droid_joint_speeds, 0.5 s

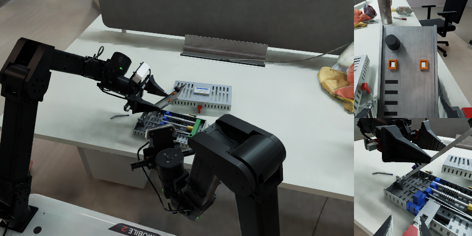R joints 59 108 29 70 26 3, 279 29 78, 82 55 -17, 56 -83 0, 25. L joints -11 123 84 -22 77 63, 412 65 106, -6 -98 -18, -100 6 -2, 64. Camera -213 -181 690, 68 21 -70, 30 -95 0

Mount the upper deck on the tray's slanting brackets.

[0.00, 0.00, 0.00, 0.00, 0.00, 0.00, 0.71, 0.01, 0.00, -0.01, 0.00, -0.04, -0.01, 0.74]
